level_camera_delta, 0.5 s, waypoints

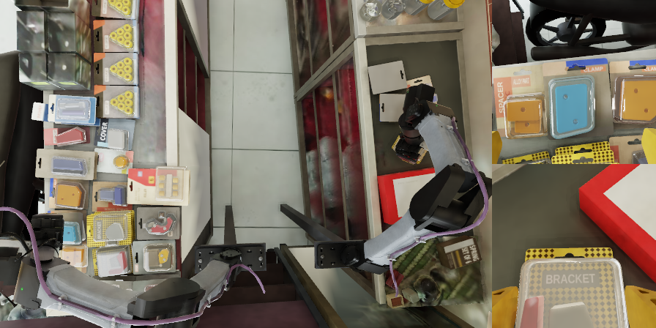R 590 900 59, 61 73 -31, -51 6 -86, 70. L -438 776 -185, -45 89 4, 8 0 100, 92. Camera 974, 6 100 1, 100 -6 0

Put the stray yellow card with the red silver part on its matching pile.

R500489499502498500476 L617392512500499503501
